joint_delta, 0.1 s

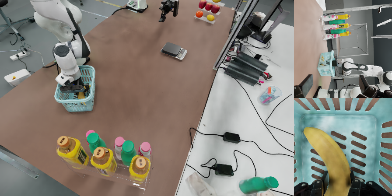R joints -42 6 -2 -167 -2 173 13, 241 -754 23, 0 0 -100, -82 -57 0, 42. L joints -14 21 -22 -127 -117 114 70, 439 0 275, 4 -100 0, -9 0 100, 87. Camera 855 -1140 881, -21 54 -81, 89 45 7

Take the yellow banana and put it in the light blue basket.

R500477499496499481500511 L500500500500500500500501
